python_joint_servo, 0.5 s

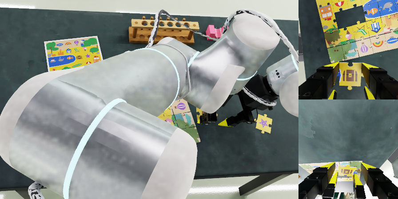R joints 45 -36 -33 122 15 57 91, 532 -156 72, -4 49 -87, -100 -8 0, 64. L joints -48 -74 34 84 8 41 -122, 535 -99 67, 1 1 -100, 100 -7 1, 50. Camera 145 206 850, 48 -16 -86, -7 -99 15
right.servo_j([0.784, -0.627, -0.576, 2.128, 0.259, 0.997, 1.586])
right.gripper.move(0.064)
left.servo_j([-0.834, -1.294, 0.598, 1.470, 0.131, 0.708, -2.134])
left.gripper.move(0.050)

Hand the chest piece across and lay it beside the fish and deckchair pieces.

right.servo_j([0.586, -0.617, -0.582, 1.836, -0.048, 0.387, 0.977])
right.gripper.move(0.065)
left.servo_j([-0.692, -1.167, 0.488, 1.510, 0.342, 0.686, -1.360])
left.gripper.move(0.044)
